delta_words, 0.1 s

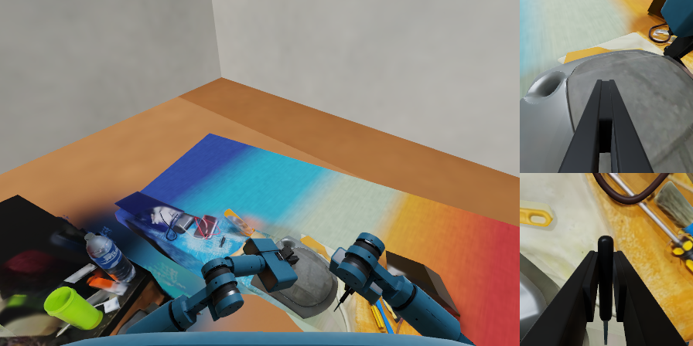R 259 772 312, 11 99 9, 70 -1 -71, 11. L 88 705 370, 66 63 40, 50 1 -86, 0. Base. Camera 800, -1 68 73, 100 2 0

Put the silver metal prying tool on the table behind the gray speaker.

R right 1 up 28 away 1 tipright 1 close 11 B500500500
